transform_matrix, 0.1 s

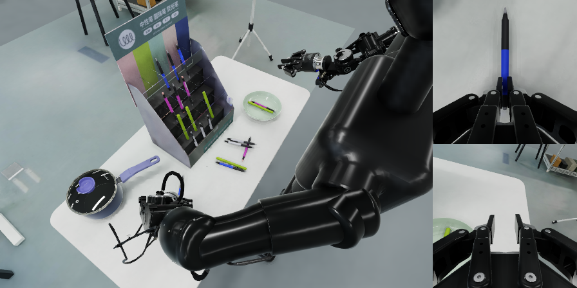R 358 -426 207, 87 -9 -49, 5 -96 27, 30. L 387 296 37, 21 -36 -91, -86 -51 0, 8. Camera 103 451 860, 32 -45 -84, -82 -58 0
right matrix: 0.493 0.048 0.869 0.358 0.260 -0.961 -0.094 -0.426 0.830 0.272 -0.486 0.207; gripper: 0.030
left matrix: 0.466 -0.859 0.213 0.387 -0.781 -0.512 -0.358 0.296 0.416 0.001 -0.909 0.037; gripper: 0.008

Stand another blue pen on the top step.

left matrix: 0.462 -0.861 0.214 0.388 -0.786 -0.509 -0.352 0.297 0.412 -0.005 -0.911 0.039; gripper: 0.000
